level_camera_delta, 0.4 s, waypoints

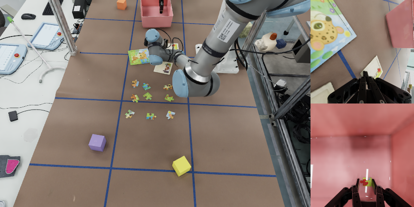R 69 1002 1633, 0 100 0, -3 0 100, 46. L 90 998 1130, 30 81 50, 40 -58 70, 5. Camera 1017, 2 82 57, 100 -2 0

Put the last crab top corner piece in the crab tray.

R500500500500500500478 L500503496499500500501
